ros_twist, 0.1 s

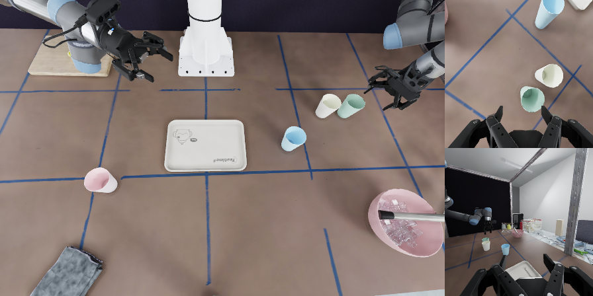R 390 -112 306, 51 84 -18, 85 -52 -1, 87. L 382 632 135, -10 -8 -99, -77 -63 13, 88. Camera 807 3 704, -40 7 -91, 6 100 5

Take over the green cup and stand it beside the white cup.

right_twist: {linear: {x: 0.000, y: 0.000, z: 0.000}, angular: {x: 0.00, y: 0.00, z: 0.00}}
right_gripper: {position: 0.088}
left_twist: {linear: {x: -0.001, y: 0.004, z: 0.024}, angular: {x: 0.00, y: 0.00, z: 0.00}}
left_gripper: {position: 0.088}
